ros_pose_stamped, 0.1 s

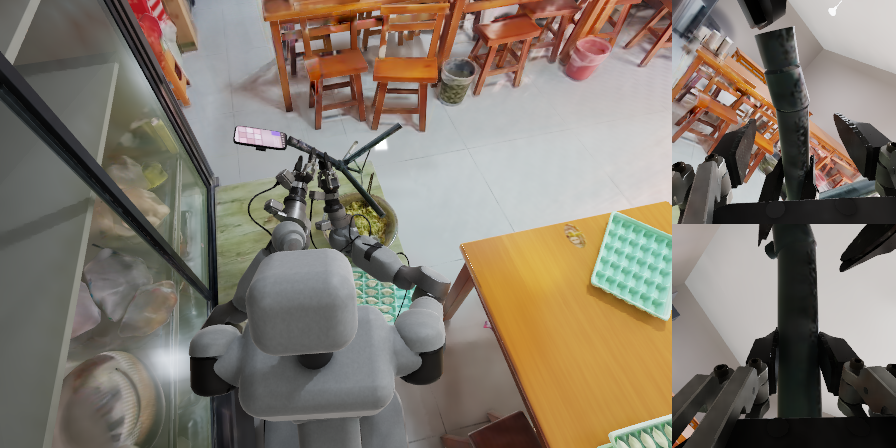R 651 -28 500, 66 12 74, -59 -53 61, 30. L 629 21 535, 97 -22 8, -21 -65 73, 62. Camera -154 -50 1380, 52 -1 -85, -5 -100 -3
right_pose: {position: {x: 0.6511, y: -0.0279, z: 0.4995}, orientation: {x: 0.284, y: 0.222, z: 0.827, w: 0.431}}
right_gripper: {position: 0.0297}
left_pose: {position: {x: 0.6290, y: 0.0209, z: 0.5348}, orientation: {x: 0.648, y: 0.199, z: 0.638, w: 0.366}}
left_gripper: {position: 0.0625}

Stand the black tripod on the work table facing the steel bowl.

right_pose: {position: {x: 0.6510, y: -0.0279, z: 0.4996}, orientation: {x: 0.284, y: 0.222, z: 0.828, w: 0.431}}
right_gripper: {position: 0.0000}
left_pose: {position: {x: 0.6399, y: 0.0181, z: 0.5338}, orientation: {x: 0.648, y: 0.201, z: 0.637, w: 0.367}}
left_gripper: {position: 0.0611}
